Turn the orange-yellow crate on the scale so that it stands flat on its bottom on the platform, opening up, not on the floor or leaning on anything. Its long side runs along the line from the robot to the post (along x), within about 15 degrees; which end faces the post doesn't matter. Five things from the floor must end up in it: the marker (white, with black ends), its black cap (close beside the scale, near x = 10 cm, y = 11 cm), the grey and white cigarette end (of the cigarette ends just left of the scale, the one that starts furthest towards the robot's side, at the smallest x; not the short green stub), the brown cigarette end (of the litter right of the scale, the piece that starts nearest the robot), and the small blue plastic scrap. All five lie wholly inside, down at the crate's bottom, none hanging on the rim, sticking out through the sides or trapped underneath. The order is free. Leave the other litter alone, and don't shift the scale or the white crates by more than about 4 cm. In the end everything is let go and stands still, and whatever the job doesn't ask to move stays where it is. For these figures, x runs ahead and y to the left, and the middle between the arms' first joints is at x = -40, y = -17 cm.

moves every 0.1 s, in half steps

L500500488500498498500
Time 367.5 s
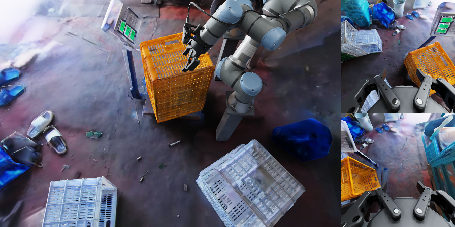C563 R535689633454589503508500600088 L519689407453588503506500600088

L499500452497492496500
L504500396497484490500
L512502341494478485500
L533502298495472478500
L561506266496468474500
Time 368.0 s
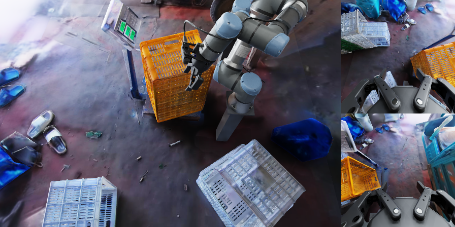C563 R535689633454589503508500600088 L523690377463593493491504600088

L596508245498462472500
L634514239502462471500
L671518248506462471500
L704522268510464472500
L725524298513466476500
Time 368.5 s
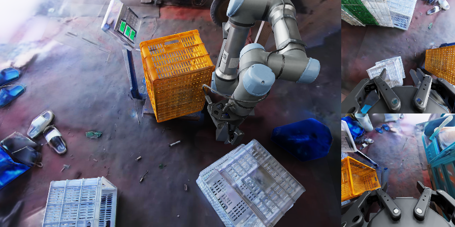C563 R535689633454589503508500600088 L558693322487599490464505593088

L732524335515468480500
L723524373516472484500
L699522408514476486500
L657518440511484490500
L599510468507490495500
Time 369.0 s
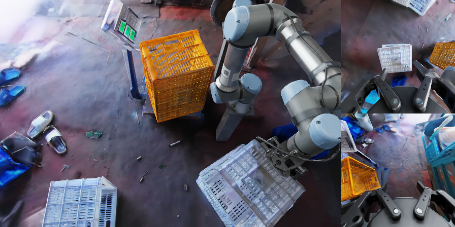C563 R535689633454589503508500600088 L602698297499600499447501585088

L545504488
L512500496
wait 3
R493508495498496498500
R477530477493486491500
R454560448485472480500
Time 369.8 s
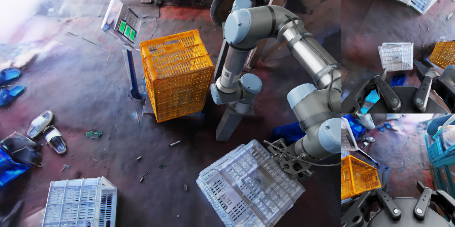C563 R532693630457590499503503600088 L605699296500600500446500584088

R434590416476458469500
R424612387466448460500
R422630361460440455500
R427636338453438450500
R439640321447438449500
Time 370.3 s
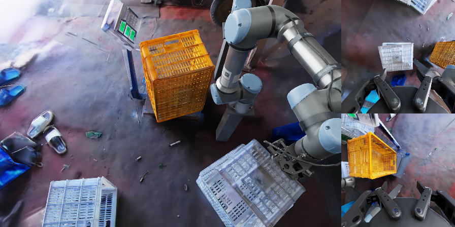C563 R516720602498592461468537588088 L605699296500600500446500584088

R450636311440442448500
R461630305438448448500
R470622308440456446500
R479616315444466447500
R485610329449476451500
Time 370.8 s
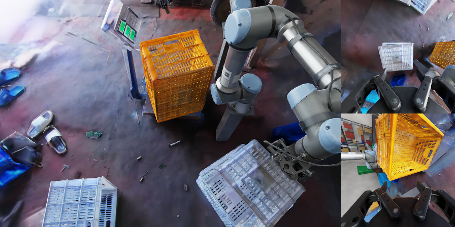C563 R509748559549555433469583546088 L605699296500600500446500584088

R489602344456484456500
R493592364464490460500
R497580387473496467500
R499562417483500476500
R499540450490500485500
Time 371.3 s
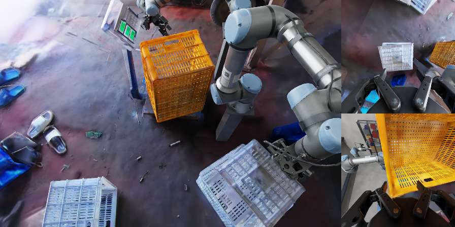C563 R508766532564523427492597523088 L605699296500600500446500584088

R499518478495500495500
R499506494
hold
hold
hold
R517466479500498498460
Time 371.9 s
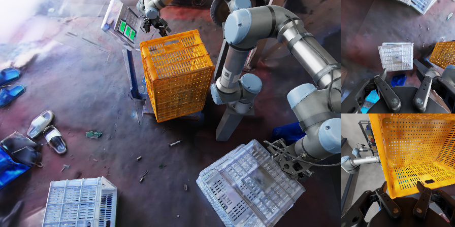C563 R508768530564521426493597522087 L605699296500600500446500584088

R537432459500496498460
R540438452500496498460
R527472462500498500475
R518500471500500500490
R518498471
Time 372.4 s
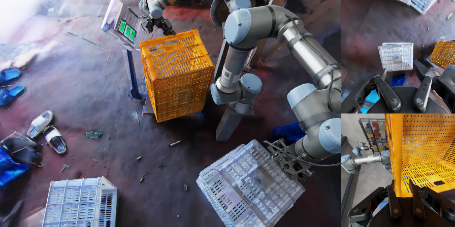C563 R515760522566520428494597522045 L605699296500600500446500584088

R518498471
R518498471
R518498471
R513498478
R511494476
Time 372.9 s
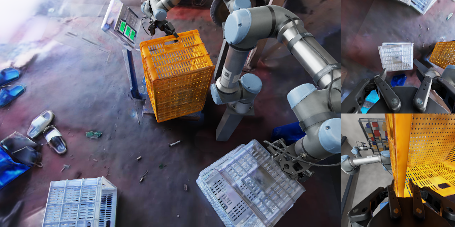C563 R518759516566520427494597522045 L605699296500600500446500584088

R509492475
R512490470502502500500
R510490470
R512488470
R510488468500502502500
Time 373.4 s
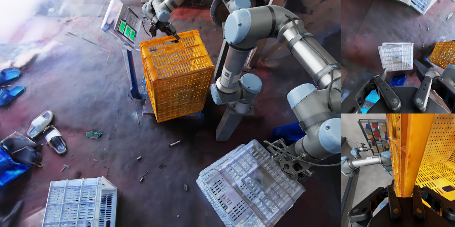C563 R521758510565521427494597523045 L605699296500600500446500584088

R510488468
R507492479
R505490477
R505490475502502502500
R504486467
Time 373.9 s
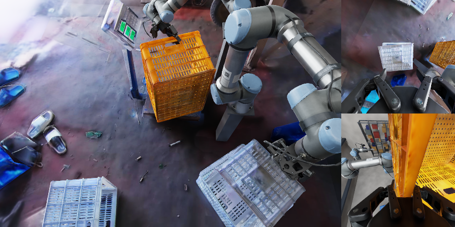C563 R522756505564522426493597523045 L605699296500600500446500584088

R506488469
R504486467500502500500
R506488467
R504486467500504502500
R503490475
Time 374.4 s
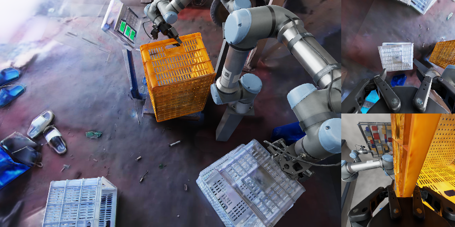C563 R523753497562523425493597524045 L605699296500600500446500584088

R501490476
R500490474500502500500
R500488468
R500488468500504500500
R497490466
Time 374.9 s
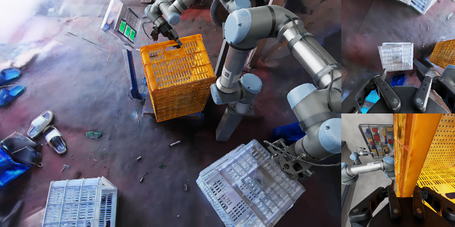C563 R523751491561523424493597524045 L605698296500600500446500584088

R499488466498504502500
R499488466
R501492476
R495490476498502500500
R491488475
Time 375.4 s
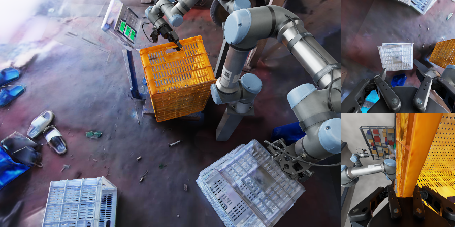C563 R522749485559523423493597524045 L605698296500600500446500584088

R490486469498504498500
R490488471498504500500
R491490475
R493492479498502500500
R493490481
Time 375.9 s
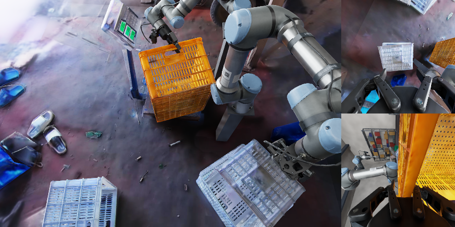C563 R520747480557522421494597522045 L605698296500600500446500584088

R491490481498502500500
R492492483
R494494485498502500500
R498498488
R499496490498500498460
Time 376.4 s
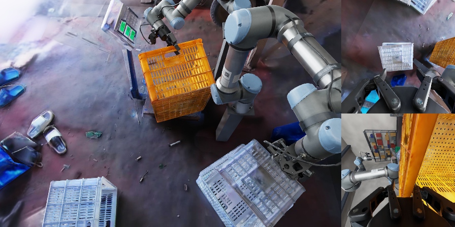C563 R519746476556521420494597521044 L605698296500600500446500584088

R501496492500500500460
R501492492500500500460
R501490494500500500473
R501486496498500500483
R499484494498500500483
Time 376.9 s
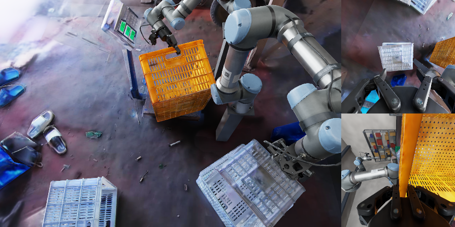C563 R520745476557521420495597522018 L605698296500600500446500584088

R497472496498500502483
R498464498
R498468498
R496480499
R496490499
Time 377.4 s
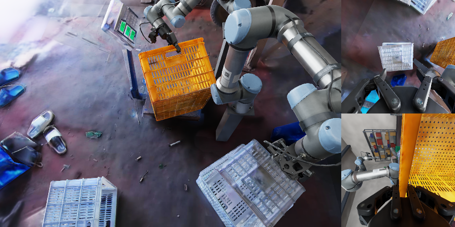C563 R520742476557521420494597522018 L605698296500600500446500584088

R496490499
R496492499
R498492498
R498494498
R498494498
